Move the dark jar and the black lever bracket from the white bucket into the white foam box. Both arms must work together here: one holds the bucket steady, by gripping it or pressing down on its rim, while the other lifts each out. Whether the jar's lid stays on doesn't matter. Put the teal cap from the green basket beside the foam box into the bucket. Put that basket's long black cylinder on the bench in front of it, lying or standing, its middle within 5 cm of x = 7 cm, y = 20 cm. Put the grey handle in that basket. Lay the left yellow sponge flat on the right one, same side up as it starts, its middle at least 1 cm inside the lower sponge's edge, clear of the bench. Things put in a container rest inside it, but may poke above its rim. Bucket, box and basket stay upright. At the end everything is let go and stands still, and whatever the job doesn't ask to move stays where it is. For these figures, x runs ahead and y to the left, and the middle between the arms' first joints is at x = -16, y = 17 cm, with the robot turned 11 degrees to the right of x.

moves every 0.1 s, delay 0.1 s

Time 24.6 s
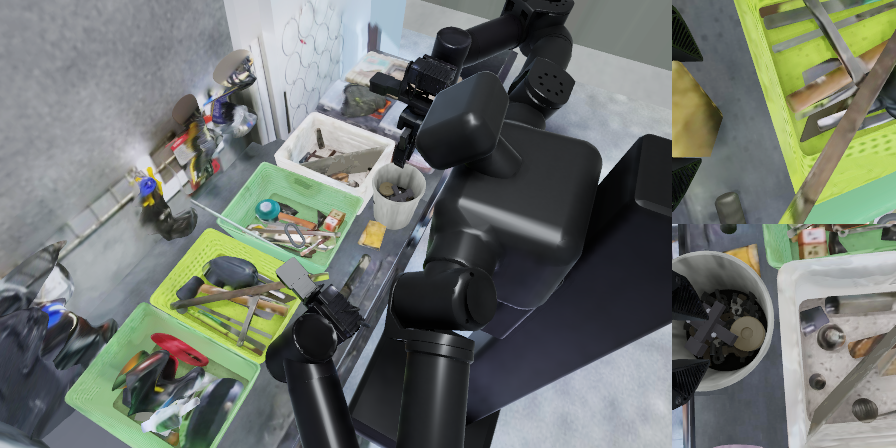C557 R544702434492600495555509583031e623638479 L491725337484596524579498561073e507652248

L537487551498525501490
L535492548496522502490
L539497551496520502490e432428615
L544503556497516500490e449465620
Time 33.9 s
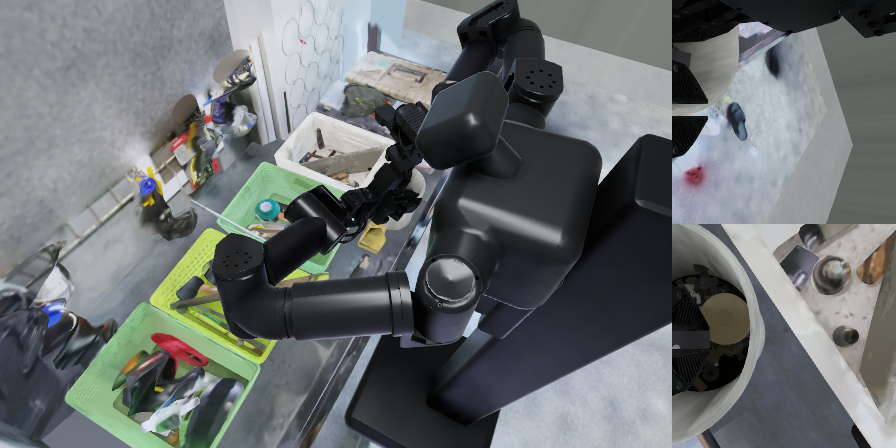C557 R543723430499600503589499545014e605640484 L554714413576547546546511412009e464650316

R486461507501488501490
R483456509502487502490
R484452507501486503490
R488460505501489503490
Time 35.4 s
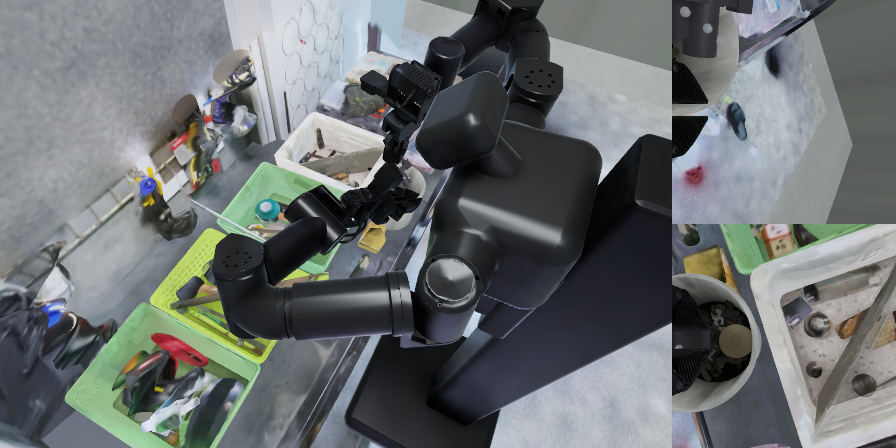C557 R536700433497600503575500566014e606637484 L554714413576546546546511412009e464650316

R465499527500511500490
R457500535500514500490
R453508539501515501490
R453515539501514501490
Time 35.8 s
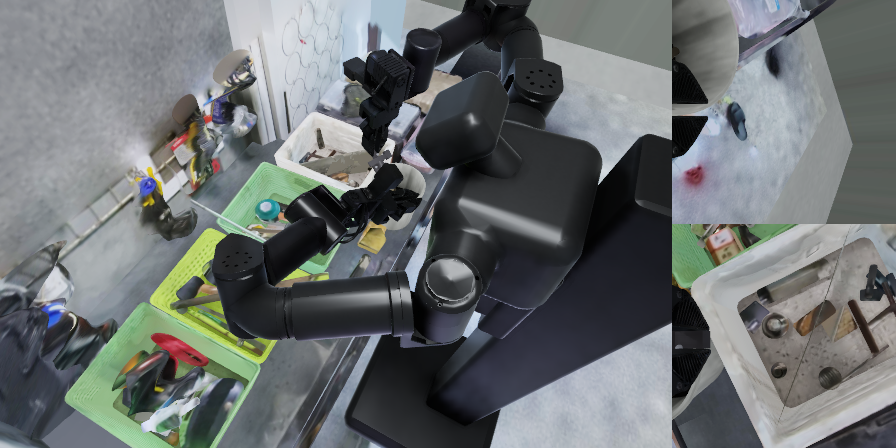C557 R520700446496600505585501552014e599637485 L554714413576546546546511412009e464650316

R467533527500509500490
R479547517500505499490
R494556505499502498490
R498558500
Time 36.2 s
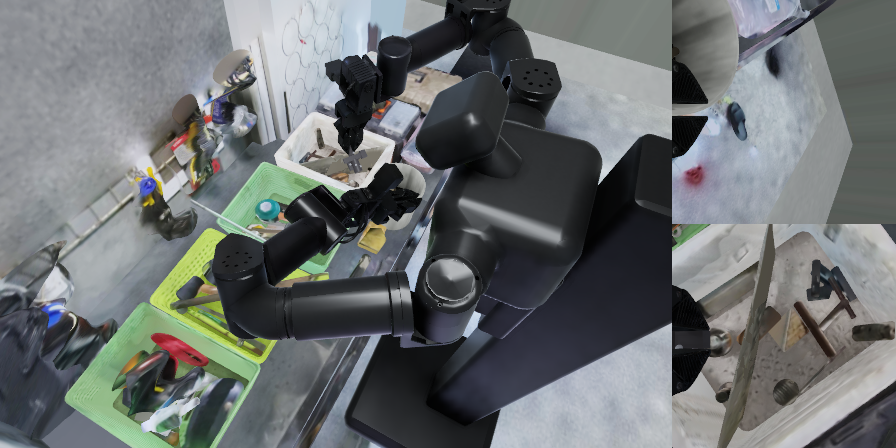C557 R509716455496600505590502544014e592641485 L554714413576546546546511412009e464650316

R502549498
R502538498
R500528500e496514498
R500524500e496513498
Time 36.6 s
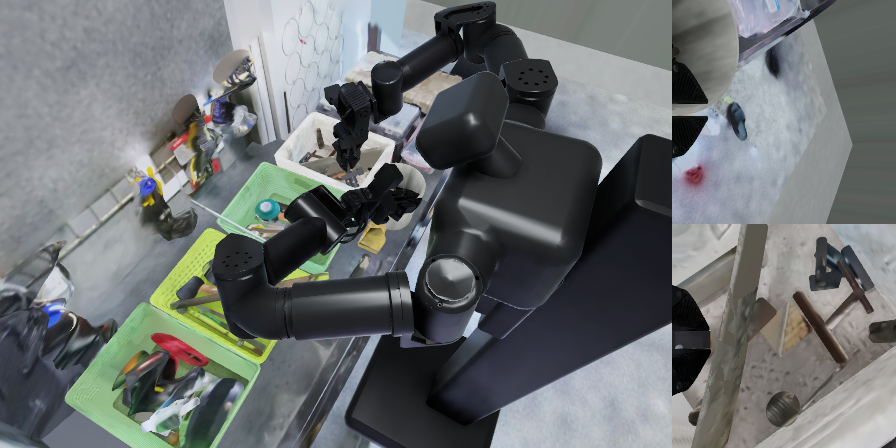C557 R509731455497600505590501544014e589645484 L554714413576546546546511412009e464650316

R500514498500500500519
R500505499500500500518
R500502499500500500516
R500501499500500500506
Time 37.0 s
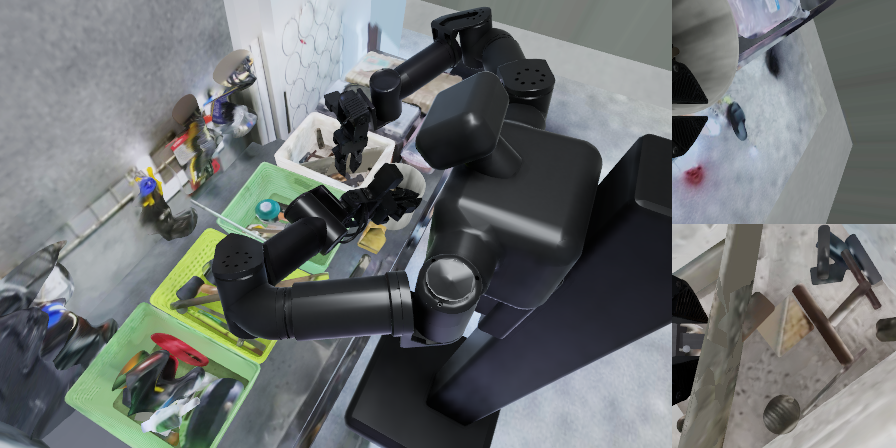C557 R509735455497600505590500543030e588648484 L554714413576546546546511412009e464650316

hold
hold
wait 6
R500487499
R500473499
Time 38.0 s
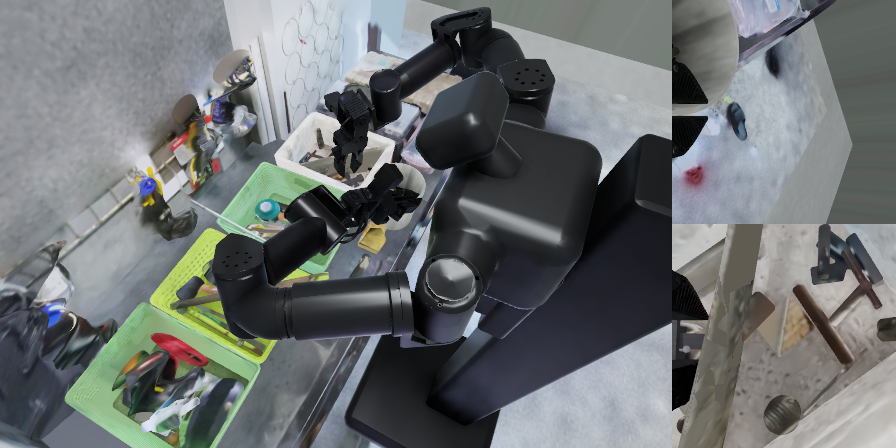C557 R510735454498600504590500544031e589647484 L554714413576546546546511412009e464650316

R498455500
R498446499
R505448493501497502500
R513454488501494502500
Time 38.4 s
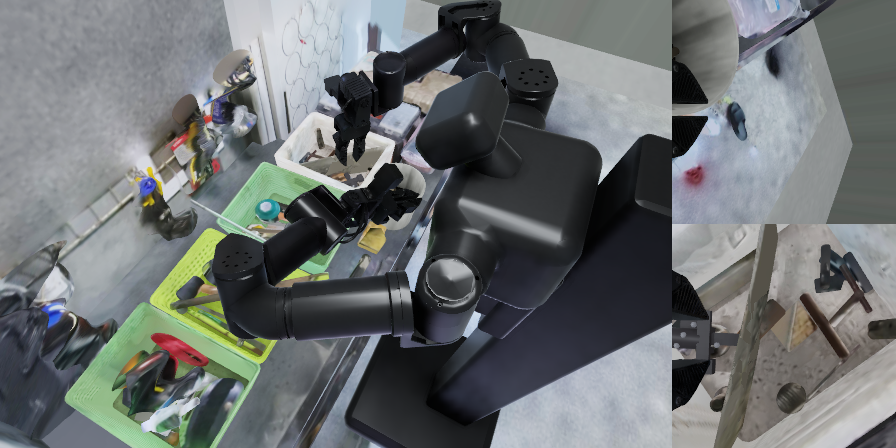C557 R511716452498600505589500545031e592643485 L554714413576546546546511412009e464650316

R528470477501488501518
R538483470502484502518
R547492465502483501513
R548494465502483501505
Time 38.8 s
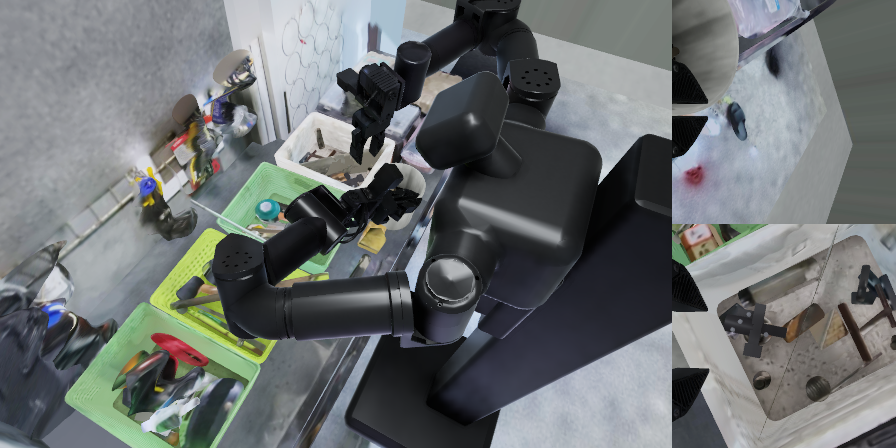C557 R526708440495600506579500562048e600640484 L554714413576546546546511412009e464650316

R540502470502485502500
R533510476503488502500
R521525486503495503500
R511535493503500503500
